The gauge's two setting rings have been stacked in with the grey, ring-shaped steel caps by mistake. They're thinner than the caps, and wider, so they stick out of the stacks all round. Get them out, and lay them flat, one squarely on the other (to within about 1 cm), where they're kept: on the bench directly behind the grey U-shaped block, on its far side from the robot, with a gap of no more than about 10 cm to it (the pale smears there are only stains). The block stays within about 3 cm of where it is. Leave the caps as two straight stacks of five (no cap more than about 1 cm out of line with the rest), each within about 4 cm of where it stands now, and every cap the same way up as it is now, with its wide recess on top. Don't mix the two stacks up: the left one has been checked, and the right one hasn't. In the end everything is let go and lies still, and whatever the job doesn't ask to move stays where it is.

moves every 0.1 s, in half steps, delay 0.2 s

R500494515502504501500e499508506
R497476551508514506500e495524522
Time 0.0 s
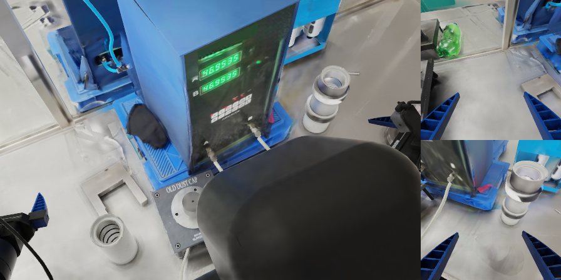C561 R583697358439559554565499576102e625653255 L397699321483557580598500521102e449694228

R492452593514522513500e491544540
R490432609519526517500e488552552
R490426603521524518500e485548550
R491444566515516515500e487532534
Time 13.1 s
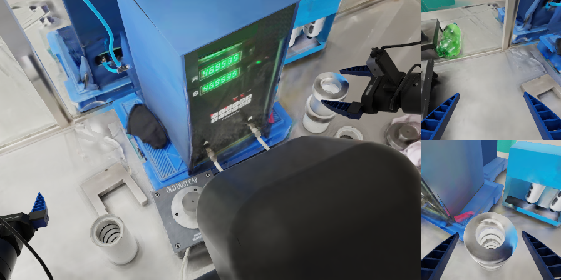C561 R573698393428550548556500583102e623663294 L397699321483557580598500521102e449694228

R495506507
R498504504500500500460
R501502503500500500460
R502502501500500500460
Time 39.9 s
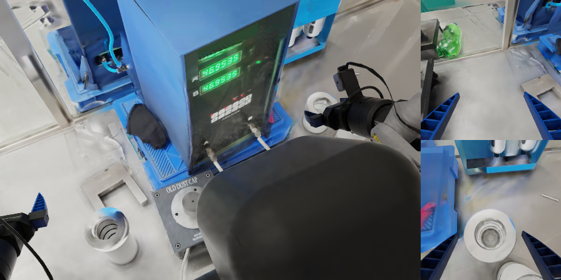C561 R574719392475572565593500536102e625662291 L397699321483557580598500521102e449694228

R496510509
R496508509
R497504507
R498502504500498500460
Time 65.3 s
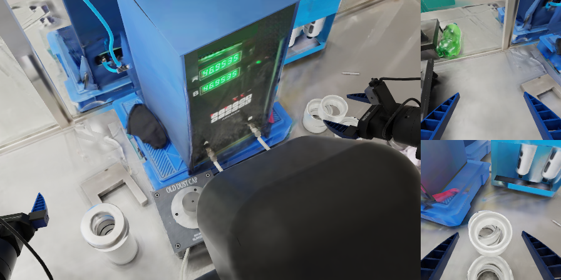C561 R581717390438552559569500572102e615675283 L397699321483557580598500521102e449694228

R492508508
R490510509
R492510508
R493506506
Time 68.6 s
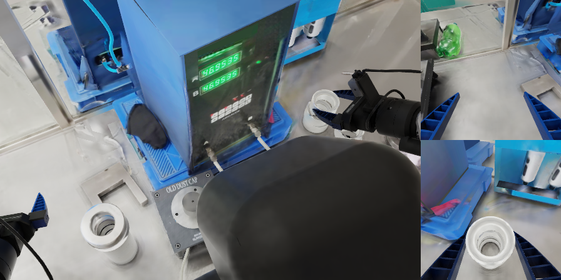C561 R572716394438552559569500572070e613676287 L397699321483557580598500521102e449694228

R498520499
R498520499
R500514500500502500534
R500508500500502500534
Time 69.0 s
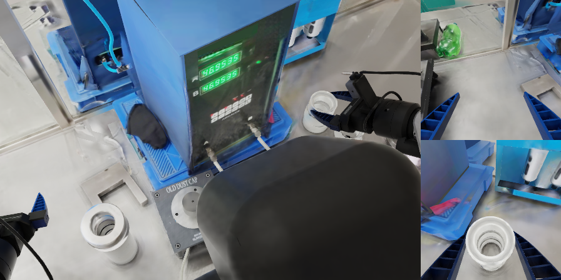C561 R571718394438552559569500573070e612677287 L397699321483557580598500521102e449694228

R498506499500500500528
R499508497498500499508
R502508496
R502508496
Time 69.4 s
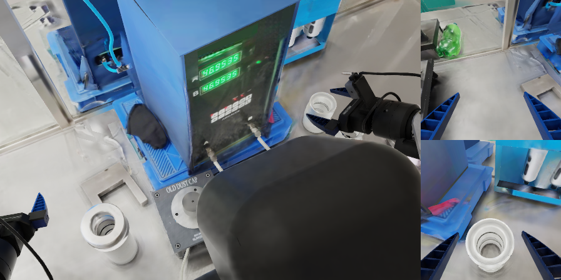C561 R571718395438551560569500572101e612677287 L397699321483557580598500521102e449694228

R499506497
R506496492
R512484488
R515476487
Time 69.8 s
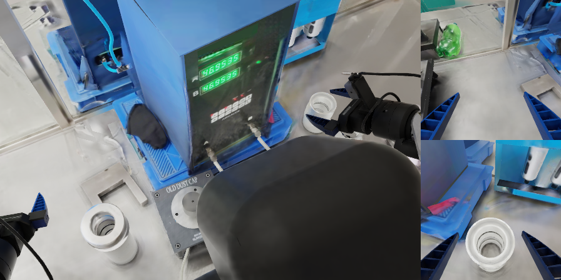C561 R571719394438552559569500572102e612677287 L397699321483557580598500521102e449694228

R516474487
R515474487
R514474489
R515474487
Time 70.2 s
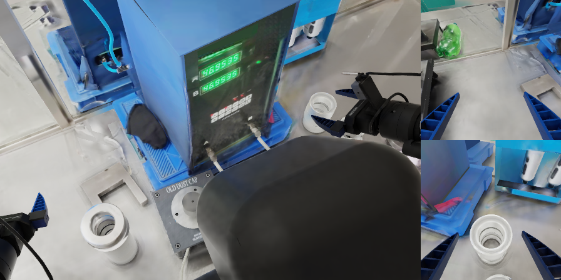C561 R574715392438552559569500572102e614675284 L397699321483557580598500521102e449694228

R516474487
R509484493
R503494499
hold
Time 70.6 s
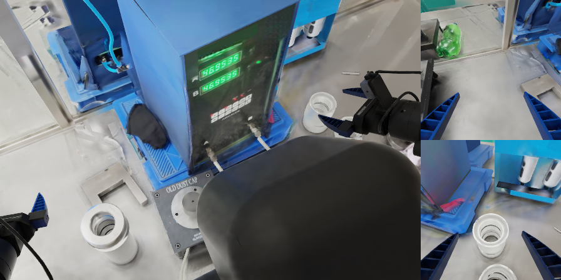C561 R577711389439552559569500572102e616674282 L397699321483557580598500521102e449694228

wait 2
R542516468491498490500e513486484
R620544406473498471500e539458456
R643544392469502467500e542450449
R582520442483502479500e524470471
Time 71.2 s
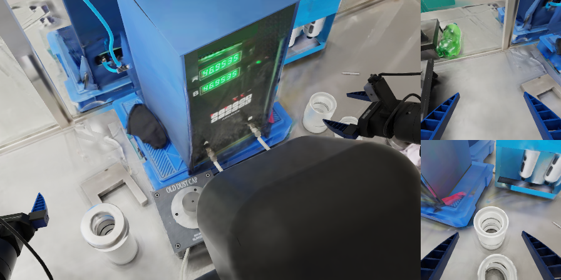C561 R583713384441559555568500573102e618672280 L397699321483557580598500521102e449694228

R521502487496500494500
hold
hold
hold
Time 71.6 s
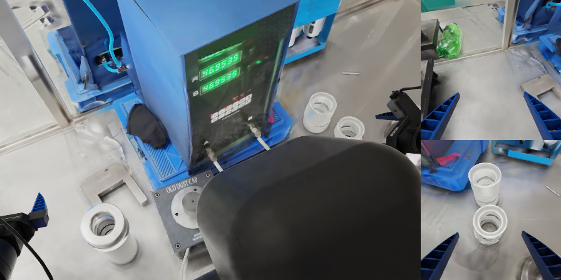C561 R597718373449571549569500572102e622666275 L397699321483557580598500521102e449694228

R493508506
R489518510
R485522515
R485524515
R483522514
R485520513
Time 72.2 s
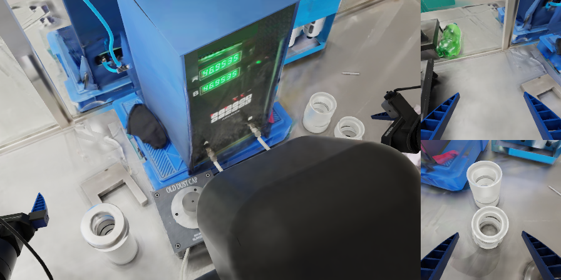C561 R595721375449571549569500573102e621668277 L397699321483557580598500521102e449694228

R488518512
R488516512
R489516510
R492510508
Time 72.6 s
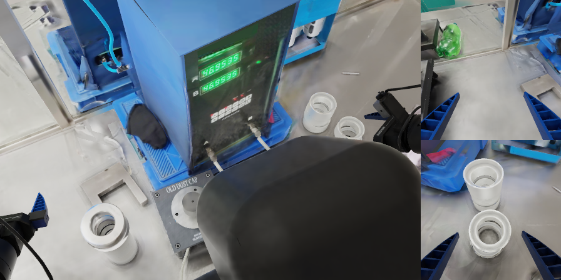C561 R593724378449571549569500573102e620669279 L397699321483557580598500521102e449694228

R493508506
R492510508
R492512508
R492510508
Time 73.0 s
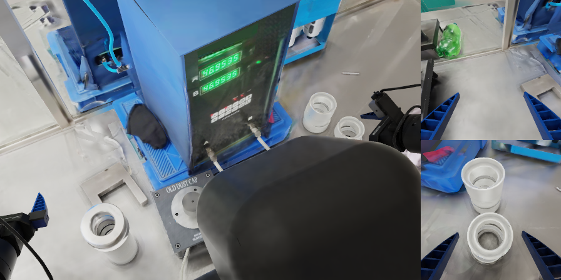C561 R591726379449571549569500573102e619670280 L397699321483557580598500521102e449694228

R493508506
R497504503500500500460
R499502502500500500460
R500502500500500500460
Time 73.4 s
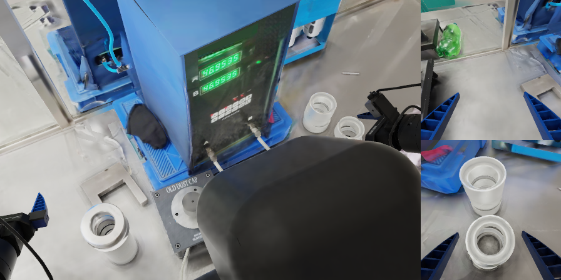C561 R590728380449571549569500573102e618671281 L397699321483557580598500521102e449694228

R500502500500500500460
R500502500500500500460
R500502500500500500460
hold
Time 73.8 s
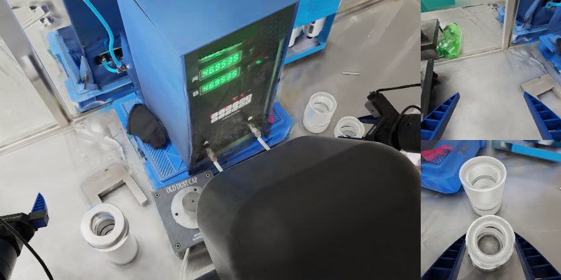C561 R590728380449571548569500573068e618671281 L397699321483557580598500521102e449694228

R500488500
R500476500
R499466502
R499468506
R500482504
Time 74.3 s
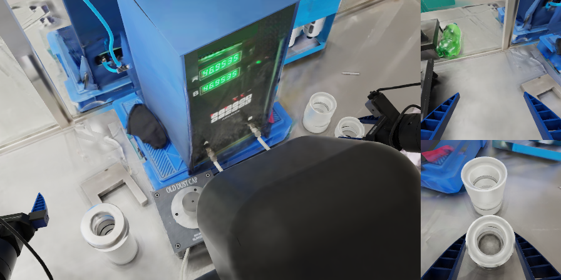C561 R590726379449572548569501573068e619671281 L397699321483557580598500521102e449694228

R499490502
R499490502
R498490504
R498490504
R498494504
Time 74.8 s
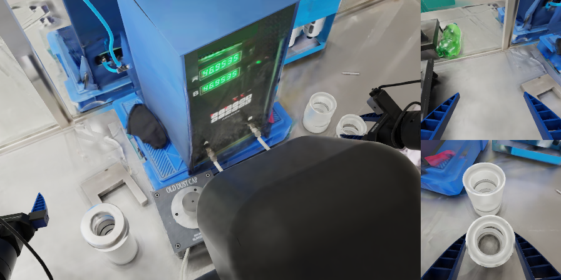C561 R590724380449572548569500573068e620670281 L397699321483557580598500521102e449694228

R499496502
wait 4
R506460511503502499490e513484506
R508392527503504497490e537450520
R506376531504502495490e543440527
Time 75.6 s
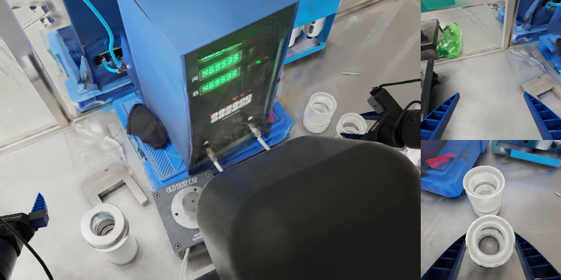C561 R590722380449571548569500572068e620669282 L397699321483557580598500521102e449694228

R502434516502498494490e523464517
R503490499
R502506496
R501504498
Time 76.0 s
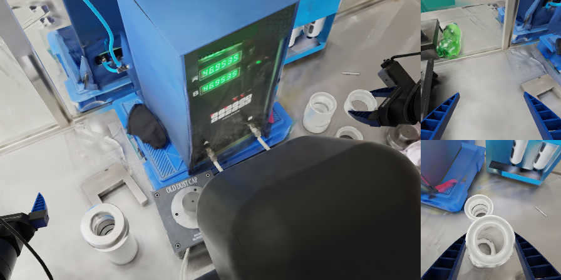C561 R590705385451571550570498571068e626661285 L397699321483557580598500521102e449694228

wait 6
R477502514e495504515
R423502541498498504490e487508551
R377494562499496506490e479508578
R394488552503494503490e481504568
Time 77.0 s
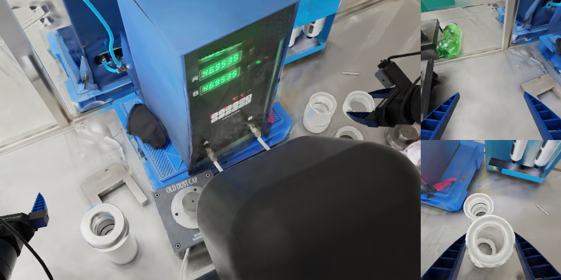C561 R587706386452572550571499571068e625661287 L397699321483557580598500521102e449694228

R446490524504494502490e490500533
R486496507
hold
hold
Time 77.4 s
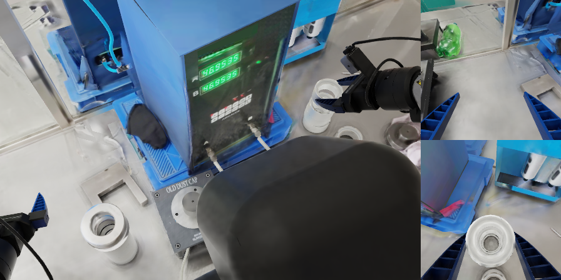C561 R572705394449571549569500573068e623662297 L397699321483557580598500521102e449694228

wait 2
R501510503
R501522503
R501532498
R498526499
R498518499
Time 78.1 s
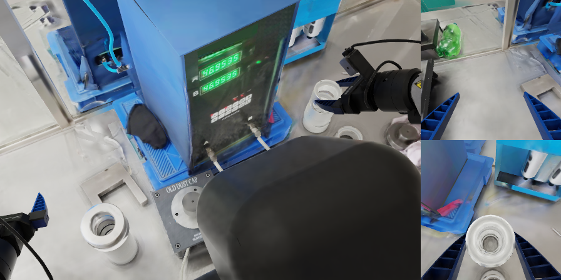C561 R572708394449571549569500573068e622663297 L397699321483557580598500521102e449694228

R500512500
R500512500
R500508500500500500535
R498502499500500500535
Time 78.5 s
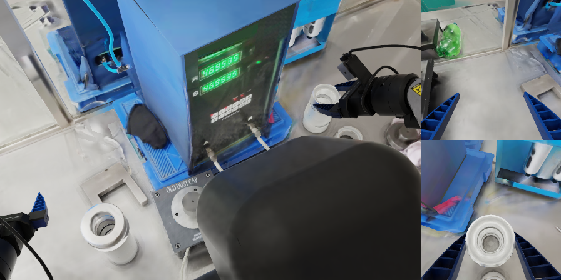C561 R572711394449571549569500573068e621664296 L397699321483557580598500521102e449694228

R499502497498500499529
R501504498498500499509
R501504498
R502506496
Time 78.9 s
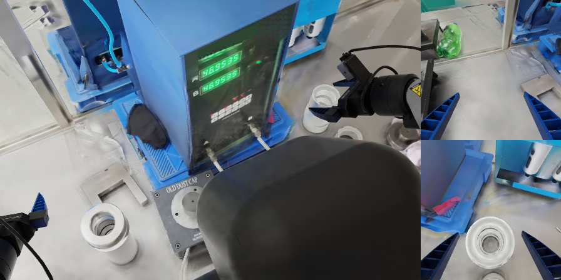C561 R572711395449570549569500572101e621665296 L397699321483557580598500521102e449694228

R502506496
R506496492
R512484488
R515474487
R515474487
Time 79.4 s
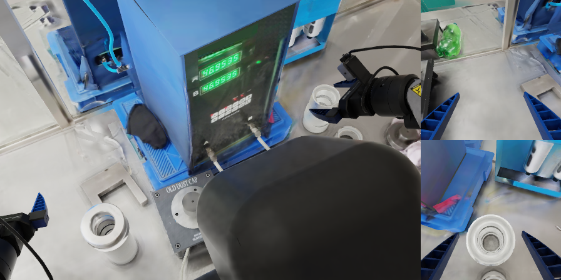C561 R572712394449571549569500572102e621665296 L397699321483557580598500521102e449694228

R515476487
R515476487
R515474487
R515474487
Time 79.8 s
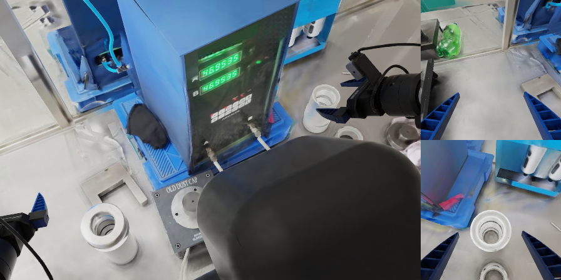C561 R575706391449571549569500573102e624662294 L397699321483557580598500521102e449694228

R509484493
R503494499
hold
hold
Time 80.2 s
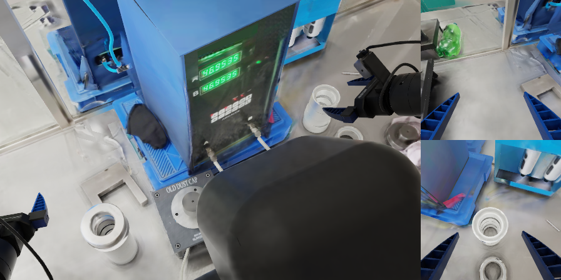C561 R577703389449571549569500572102e625661291 L397699321483557580598500521102e449694228

hold
R523526482497504497500e497510481
R577586438489510486500e489530441
R619634393476516479500e479540408
R599610397479514484500e480530421
R546548450490508493500e491512461
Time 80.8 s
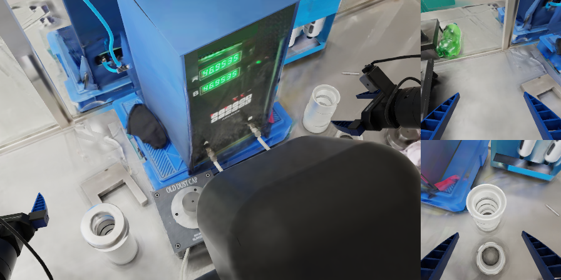C561 R587714381456577547572498570102e624664285 L397699321483557580598500521102e449694228

R513510490
hold
hold
hold
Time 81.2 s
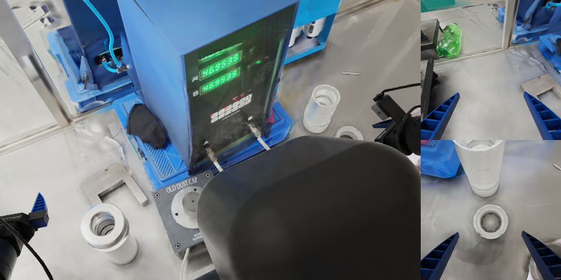C561 R596724371462582543575500566102e622667277 L397699321483557580598500521102e449694228

R498510506
R493520510
R486526511
R486526511e502498512
R488526512e502498512
R491524507
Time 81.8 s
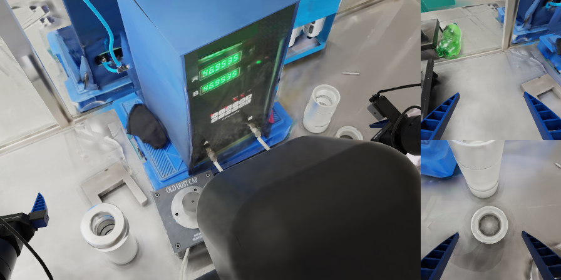C561 R596727373463582543575499566102e621668278 L397699321483557580598500521102e449694228

R490522509
R490520509
R491518507
R494512504
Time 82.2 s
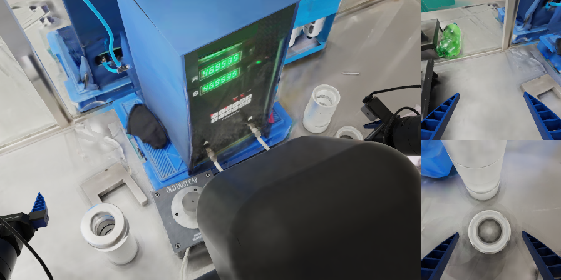C561 R593732375463582543575499566102e620669280 L397699321483557580598500521102e449694228

R494510504
R496512505
R493514506
R493512506
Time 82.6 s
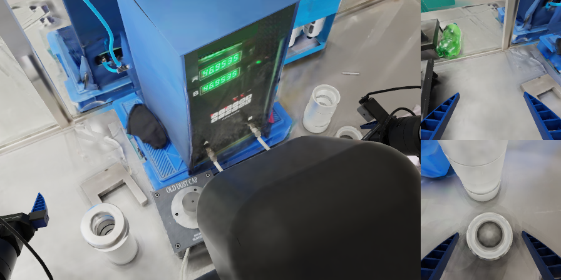C561 R592734376463582543575499566102e619670281 L397699321483557580598500521102e449694228

R494508504
R497506501499500502460
R498504499499500502460
R498502499500500500460
